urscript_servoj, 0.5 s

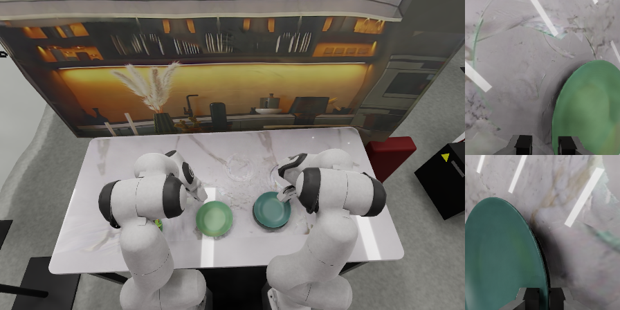R joints -22 21 9 -140 28 138 -22, 399 -269 45, -22 43 -88, 42 -77 -48, 7. L joints 4 21 -5 -136 -24 133 109, 425 166 62, -34 -32 -89, -63 -62 46, 20. Camera -94 -4 1219, 55 -1 -84, -5 -100 -2
servoj([-0.3877, 0.3679, 0.1535, -2.4479, 0.4823, 2.4033, -0.3789]) # right
rq_move(232) # right
servoj([0.0644, 0.3587, -0.0926, -2.3691, -0.4192, 2.3269, 1.9036]) # left
rq_move(190) # left

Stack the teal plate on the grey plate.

servoj([-0.3838, 0.3707, 0.1580, -2.4792, 0.4760, 2.4475, -0.3870]) # right
rq_move(255) # right
servoj([0.0744, 0.3521, -0.1013, -2.3780, -0.4308, 2.3292, 1.9131]) # left
rq_move(188) # left
